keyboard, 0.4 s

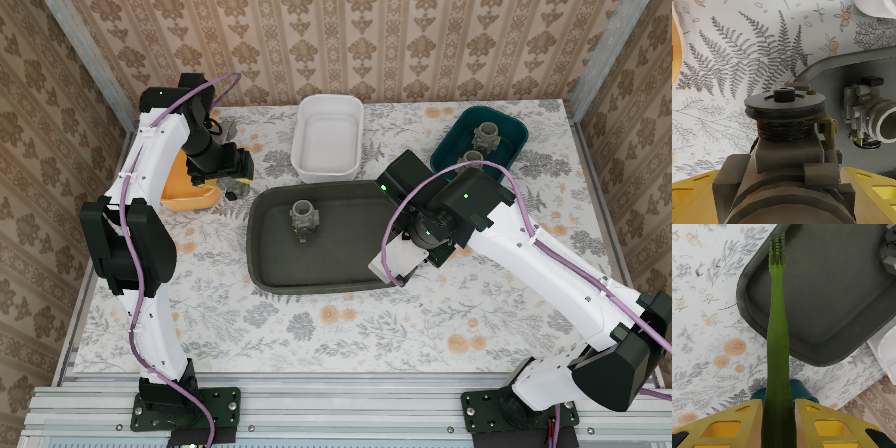R 99 723 388, -9 94 34, -72 -29 62, 16. L -248 794 570, 22 97 8, 98 -22 -1, 59. Camera 956, -4 86 50, 100 5 0

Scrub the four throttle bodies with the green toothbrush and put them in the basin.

R> d12 r11 w2 i5 q1 l2 x16 L> d78 r13 s68 k1 e5 l9 x41
